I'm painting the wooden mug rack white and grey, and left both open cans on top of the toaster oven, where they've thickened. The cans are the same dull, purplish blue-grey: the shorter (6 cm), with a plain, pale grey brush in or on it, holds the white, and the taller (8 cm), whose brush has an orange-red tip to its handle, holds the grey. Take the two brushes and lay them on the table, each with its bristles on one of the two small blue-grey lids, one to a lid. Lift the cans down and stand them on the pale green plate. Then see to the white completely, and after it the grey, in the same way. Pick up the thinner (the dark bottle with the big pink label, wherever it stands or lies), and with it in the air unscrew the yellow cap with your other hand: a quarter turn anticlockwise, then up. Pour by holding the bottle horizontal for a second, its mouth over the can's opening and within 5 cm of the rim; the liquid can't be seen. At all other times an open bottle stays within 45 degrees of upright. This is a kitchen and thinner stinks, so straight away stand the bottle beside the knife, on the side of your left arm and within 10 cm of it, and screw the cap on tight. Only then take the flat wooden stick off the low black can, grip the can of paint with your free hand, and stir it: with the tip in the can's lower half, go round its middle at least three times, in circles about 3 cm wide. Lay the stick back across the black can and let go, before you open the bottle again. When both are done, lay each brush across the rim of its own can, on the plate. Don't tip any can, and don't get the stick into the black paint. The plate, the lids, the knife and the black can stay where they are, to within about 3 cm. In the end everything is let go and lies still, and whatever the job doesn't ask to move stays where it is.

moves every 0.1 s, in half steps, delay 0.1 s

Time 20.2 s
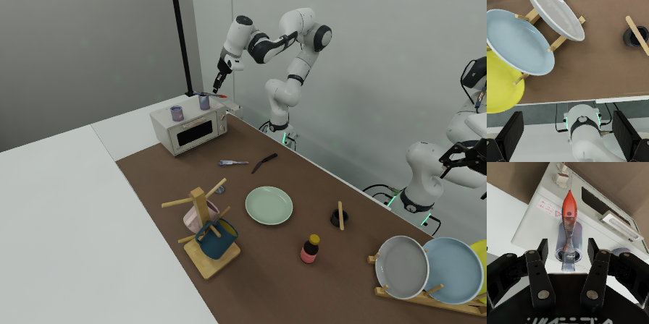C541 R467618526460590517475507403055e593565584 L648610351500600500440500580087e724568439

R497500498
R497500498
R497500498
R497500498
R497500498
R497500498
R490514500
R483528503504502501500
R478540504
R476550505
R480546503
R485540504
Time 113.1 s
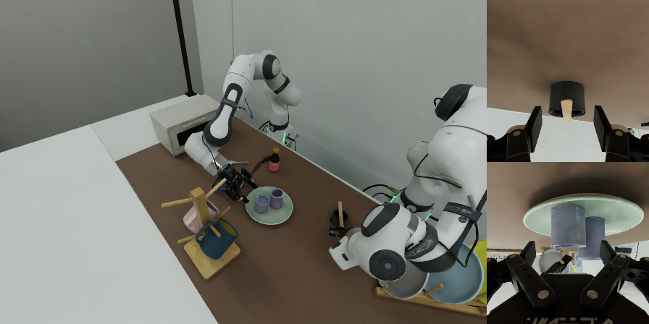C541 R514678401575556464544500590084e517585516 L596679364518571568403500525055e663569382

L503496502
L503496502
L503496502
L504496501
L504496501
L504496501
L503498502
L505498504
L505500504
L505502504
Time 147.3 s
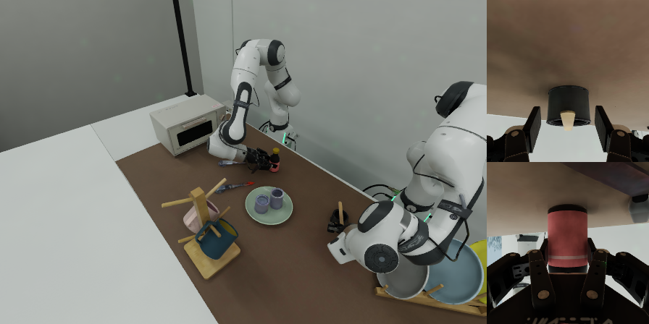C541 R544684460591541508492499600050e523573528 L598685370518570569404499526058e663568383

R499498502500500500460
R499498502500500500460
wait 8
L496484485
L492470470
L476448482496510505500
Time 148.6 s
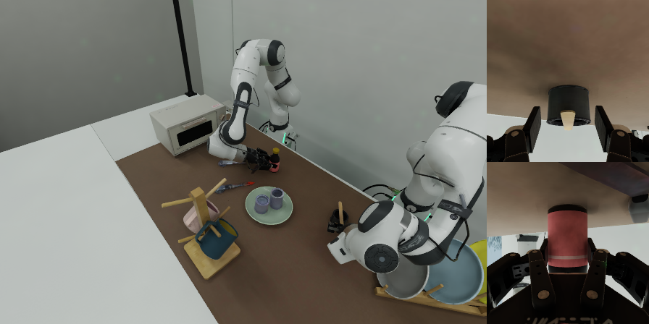C541 R544684460591541508492499600050e523573528 L598684370518570569403499526058e664568383

L460434498493522510500
L439432550486542519500
L423434597483560527500
L416440634479572532500
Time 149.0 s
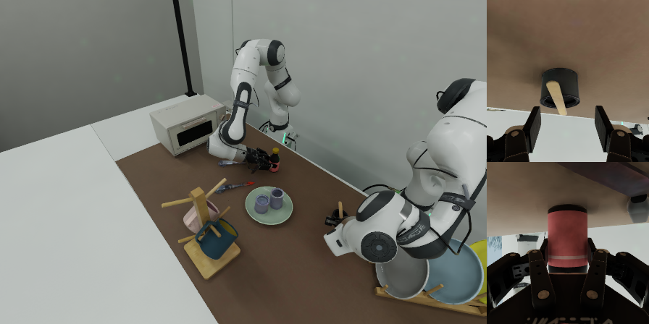C541 R544684460591541508492499600050e523573528 L592675372521573565406495535058e665566386

L413444644479576536500
L411448640478576538500
L411450633478574541500
L409452629481574540500
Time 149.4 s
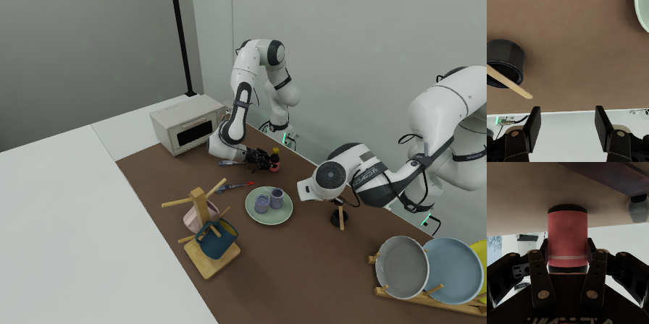C541 R544684460591541508492499600050e523573528 L581665396529583548427487567058e666563396

L406452630481574540500
L402450632481576540500
L398448634482576539500
L396448637482576539500
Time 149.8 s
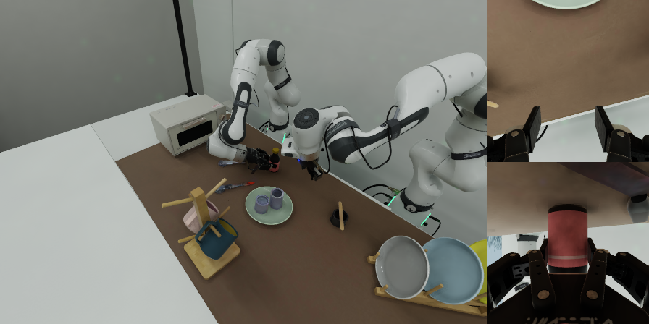C541 R544684460591541508492499600050e523573528 L569657417526592528458484589058e667562404

L392448639483576537500
R502482501 L387452640484574535500
R503464502 L383456642485574534500
R503440502 L388466629488568531500
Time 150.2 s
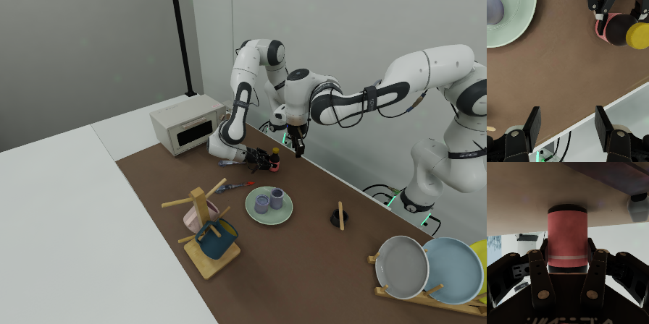C541 R544683460591540508491499600050e524572528 L558647439515598509496492600058e665563409

R503420502 L395474619491560526500
R502422501 L410484590496548519500
R503430500 L422490570497538515500
R501456498503506502490 L439500540500524510500
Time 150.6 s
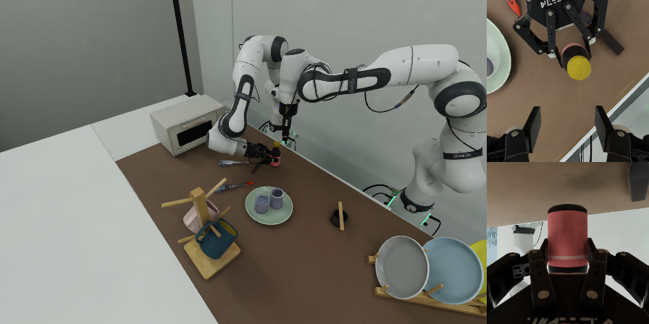C541 R544674460591540510489501599050e527569531 L549640455503600499524500597058e659566413

R501478498504506501490 L452506522501516506500
R502494501506506499490 L462510512503510502500
R503500500507506497490 L467510508503508502500
R503502500507508497490 L471510509502508501500
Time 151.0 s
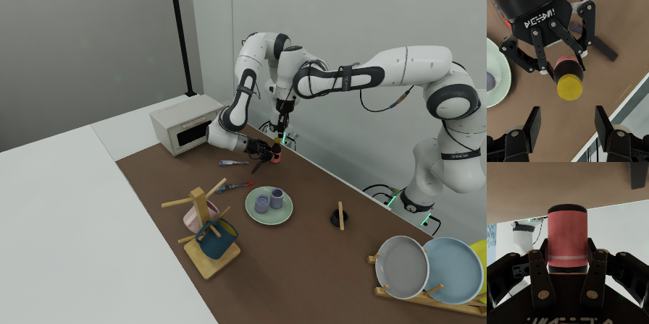C541 R544669460590542510488502599050e530567533 L545640458501600499529501596058e656567413

R503502500507508497490 L473510507502508501500
R502502501506506499490 L474510508502506501500
R502504501 L481508509
L488506506
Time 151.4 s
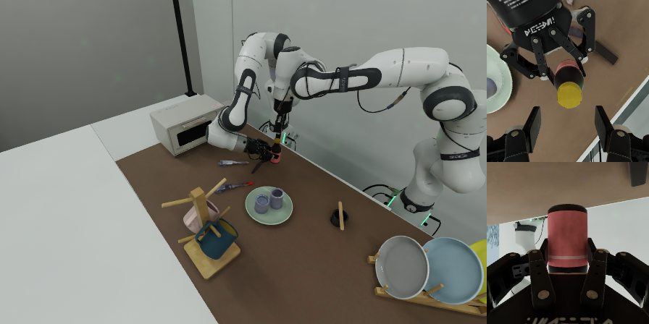C541 R544669460591541509490500600050e530567533 L543640459500600499532501595058e654568413

L496500502
L501496498
L505494496
L505496496
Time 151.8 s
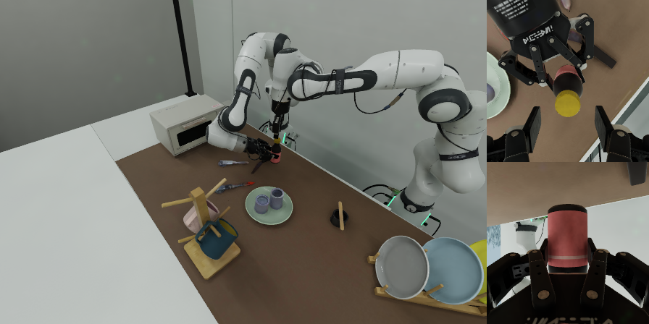C541 R544669461591540509491499600050e530567533 L541641460500600500532500595058e652570413

L506496495
L506498495
L506498495
L506498495
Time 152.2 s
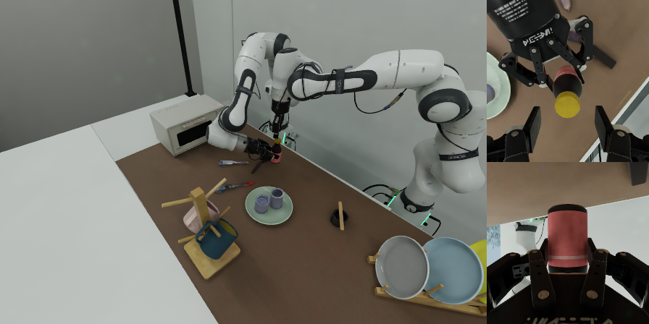C541 R544669460591541509491499600050e530567533 L541641460500600500532500595058e652570413

L506498495
L506498495
L508500496
L507502497
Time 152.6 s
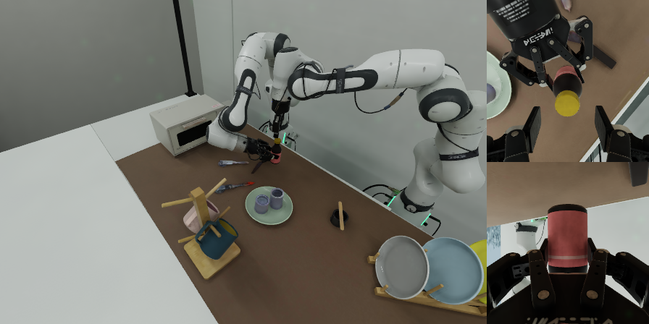C541 R544670460591541508491499600050e530567533 L541641459500600500532500595058e652569414

L507502497
L503502500
hold
hold
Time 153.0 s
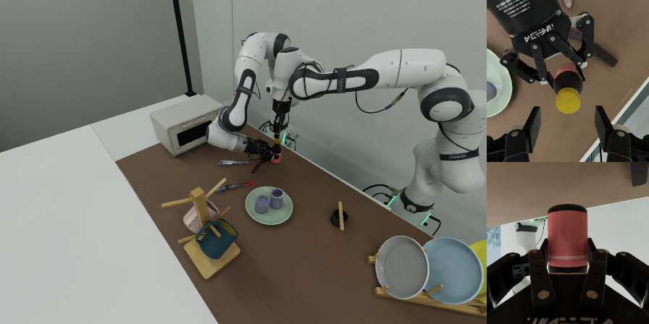C541 R544670460591541508491499600050e530567533 L542641459500600499532501595058e653569414

hold
L502518501503500500492
L503534500504500501492
L503544500504500501493
L503548500
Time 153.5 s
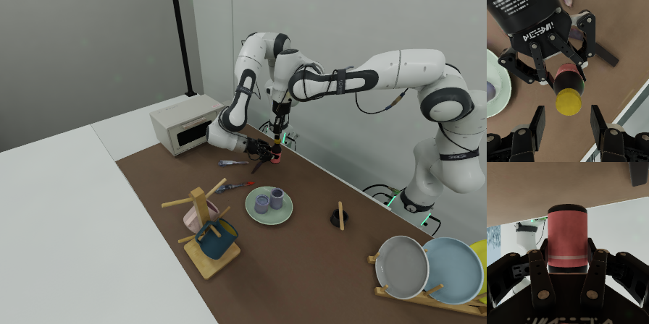C541 R544670460591541508491499600050e530567533 L542643459500600499532501595049e653569413

L502542501
L502536501
L500522503
L499512502506500502500
